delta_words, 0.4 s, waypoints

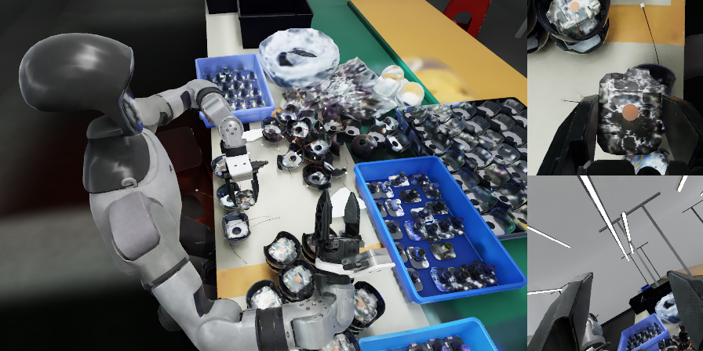R 121 388 275, 7 -57 82, 82 50 27, 55. L -45 570 398, 15 80 -58, -98 4 -20, 42. Camera 697, 0 77 64, 100 0 0

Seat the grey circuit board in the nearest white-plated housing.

R left 1 tipaway 0 open 1 L left 37 down 28 away 28 tipaway 8 cw 2 tipleft 4 close 11
